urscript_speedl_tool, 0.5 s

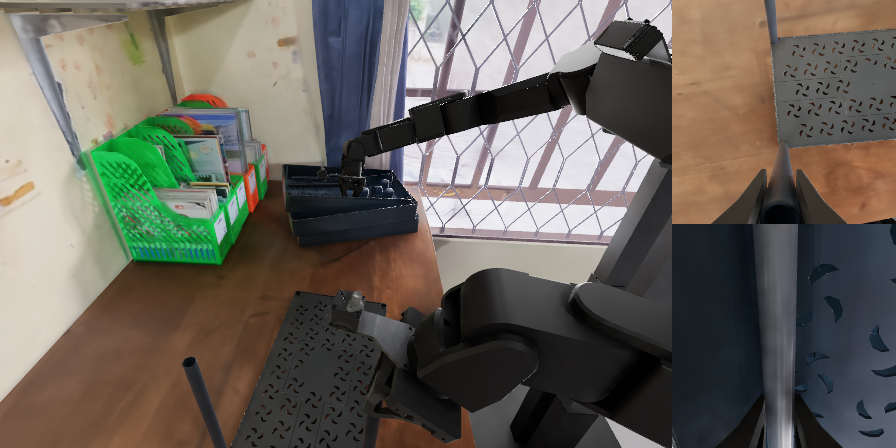R 41 555 950, -7 93 -37, -19 35 92, 16. L 41 354 206, -49 86 14, 28 0 96, 17. Camera 663, 0 55 83, 100 0 0

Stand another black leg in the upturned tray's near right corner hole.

speedl(in_tool([0.000, 0.000, 0.000, 0.00, 0.00, 0.00]), a=5) # right
rq_move(255) # right
speedl(in_tool([-0.004, -0.002, 0.006, 0.00, 0.00, 0.00]), a=5) # left
rq_move(255) # left
